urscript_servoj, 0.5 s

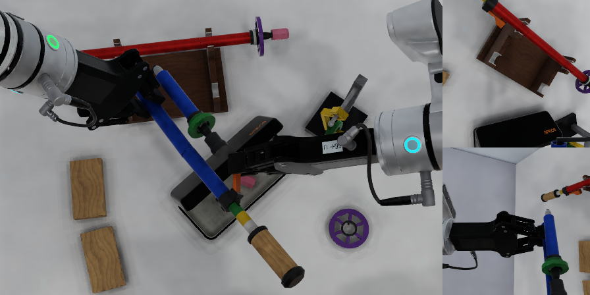R joints 19 94 -93 -102 -85 -74 209, 304 -25 267, 13 87 -48, -1 -48 -87, 10. L joints -60 -91 98 60 99 90 119, 398 61 222, 0 -51 -86, 49 -75 44, 15. Camera 152 22 924, 25 -4 -97, -16 -99 0
servoj([0.3357, 1.6333, -1.6178, -1.7729, -1.4784, -1.2834, 3.6551]) # right
rq_move(213) # right
servoj([-1.0452, -1.5850, 1.7107, 1.0482, 1.7225, 1.5630, 2.0828]) # left
rq_move(195) # left

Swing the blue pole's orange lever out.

servoj([0.3374, 1.6290, -1.6153, -1.7687, -1.4704, -1.2931, 3.6525]) # right
rq_move(151) # right
servoj([-1.0446, -1.5864, 1.7087, 1.0413, 1.7294, 1.5624, 2.0821]) # left
rq_move(255) # left
